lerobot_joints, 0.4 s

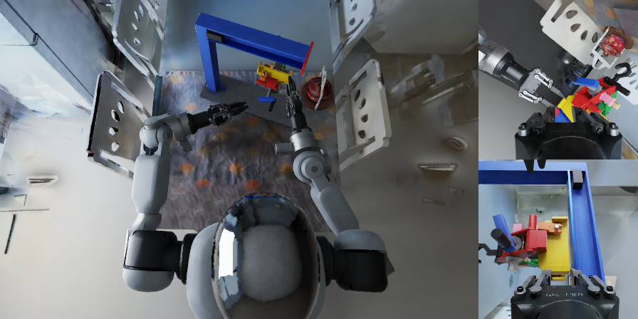R joints -68 66 4 124 -78 -23 -22, 553 -116 317, 98 18 1, -1 -1 100, 32. L joints -115 70 148 -100 137 -44 -54, 483 28 282, 34 -94 3, 76 26 -59, 27. Camera -8 28 1217, 31 1 -95, 2 -100 -1
{"right_j1.pos": -67.7, "right_j2.pos": 66.1, "right_j3.pos": 4.1, "right_j4.pos": 123.9, "right_j5.pos": -77.7, "right_j6.pos": -23.1, "right_j7.pos": -22.2, "right_grip.pos": 31, "left_j1.pos": -115.3, "left_j2.pos": 70.5, "left_j3.pos": 148.3, "left_j4.pos": -100.1, "left_j5.pos": 137.2, "left_j6.pos": -44.4, "left_j7.pos": -53.6, "left_grip.pos": 27}

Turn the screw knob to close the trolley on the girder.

{"right_j1.pos": -68.8, "right_j2.pos": 68.0, "right_j3.pos": 5.7, "right_j4.pos": 124.0, "right_j5.pos": -79.0, "right_j6.pos": -20.9, "right_j7.pos": -22.7, "right_grip.pos": 0, "left_j1.pos": -111.7, "left_j2.pos": 65.9, "left_j3.pos": 154.3, "left_j4.pos": -110.6, "left_j5.pos": 105.8, "left_j6.pos": -46.7, "left_j7.pos": -17.8, "left_grip.pos": 27}
